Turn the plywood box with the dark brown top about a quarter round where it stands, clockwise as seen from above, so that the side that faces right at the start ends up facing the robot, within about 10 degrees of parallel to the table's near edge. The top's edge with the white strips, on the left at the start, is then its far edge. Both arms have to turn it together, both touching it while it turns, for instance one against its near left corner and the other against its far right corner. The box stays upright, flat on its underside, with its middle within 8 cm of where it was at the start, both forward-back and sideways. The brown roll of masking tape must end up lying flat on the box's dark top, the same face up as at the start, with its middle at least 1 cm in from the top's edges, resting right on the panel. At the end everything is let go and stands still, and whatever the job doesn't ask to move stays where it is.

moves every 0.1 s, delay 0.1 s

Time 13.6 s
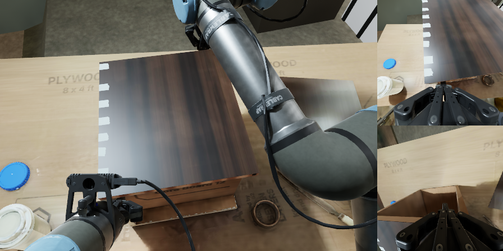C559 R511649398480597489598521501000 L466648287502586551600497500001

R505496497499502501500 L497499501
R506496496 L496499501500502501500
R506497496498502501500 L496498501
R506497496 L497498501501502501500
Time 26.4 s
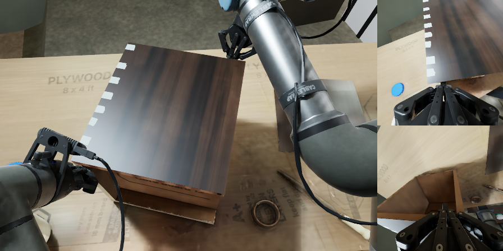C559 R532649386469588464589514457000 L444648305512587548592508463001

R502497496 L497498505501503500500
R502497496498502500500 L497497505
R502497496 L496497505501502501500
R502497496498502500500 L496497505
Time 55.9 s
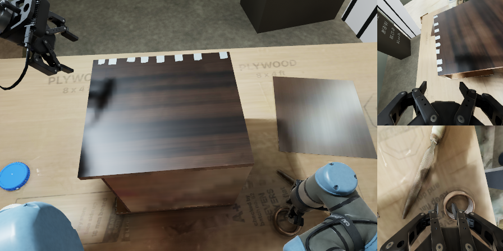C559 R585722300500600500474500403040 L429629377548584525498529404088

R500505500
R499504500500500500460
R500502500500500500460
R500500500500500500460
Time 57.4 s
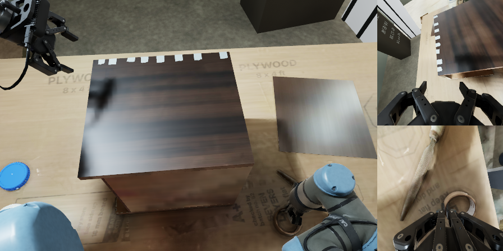C559 R585724300500600500474500403007 L429629377548584525498529404088

R500482501
R499482501
R499482501
R499488502
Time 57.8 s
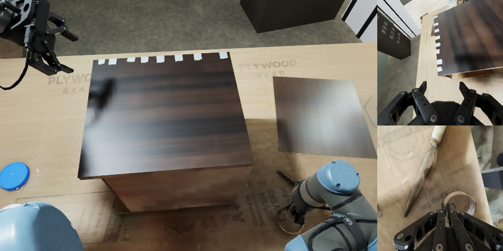C559 R585718299501600499474499403007 L429629377548584525498529404088

R500494502
hold
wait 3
R498496503
R493487507
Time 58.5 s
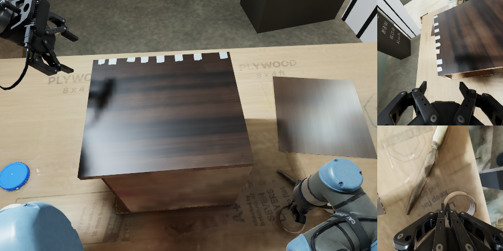C559 R585716300500600500474500403007 L429629377548584525498529404088

R487473511
R482458515
R479445516
R477433513
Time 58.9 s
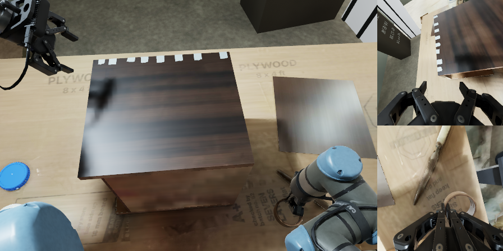C559 R580706304500600500474500403007 L429629377548584525498529404088

R477424507
R479418500
R484415493
R489416486
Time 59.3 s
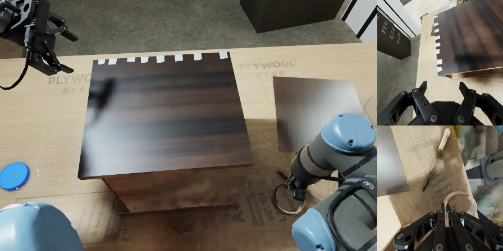C559 R572674306500600500474500403007 L429629377548584525498529404088

R495420480
R500429477
R504441477
R505456480
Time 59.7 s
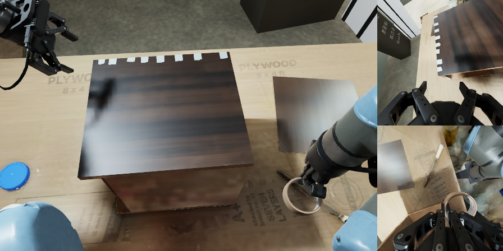C559 R571647298500600500474500403007 L429629377548584525498529404088

R504473486
R502488494
R500497498
hold
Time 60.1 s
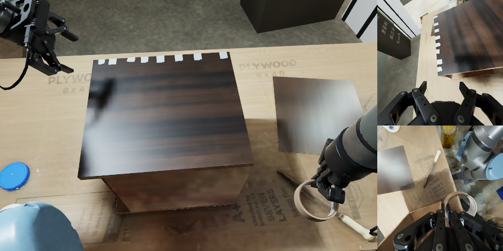C559 R572640295500600500474500403007 L429629377548584525498529404088

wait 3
R495496505
R479486520
R455476541
R432470559
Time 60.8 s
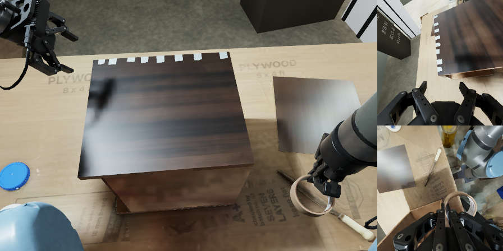C559 R565635301500600500474500403007 L429629377548584525498529404088

R416473568
R409480569
R411490563
R424498550
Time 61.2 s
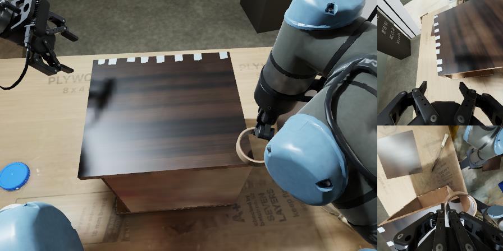C559 R533627325500600500474500403007 L429629377548584525498529404088

R449503532
R476503514
R494502504
hold
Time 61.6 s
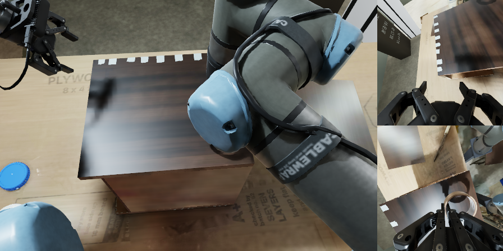C559 R520627333500600500474500403007 L429629377548584525498529404088

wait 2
R499505500
R499507500
R500510500
R501508500
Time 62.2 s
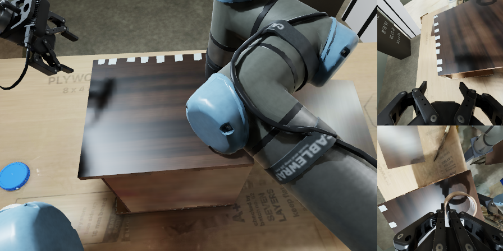C559 R520629333500600500474500403007 L429629377548584525498529404088

R501507499
R501505499
R501505499
R501504499
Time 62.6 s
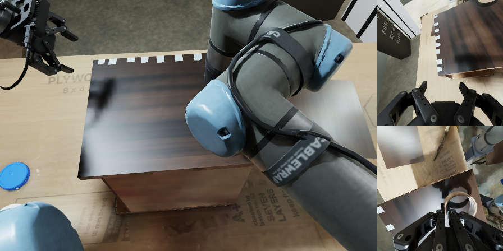C559 R520632333501600500474500403007 L429629377548584525498529404088

R501504499
R501503499
R501503499
R501502499
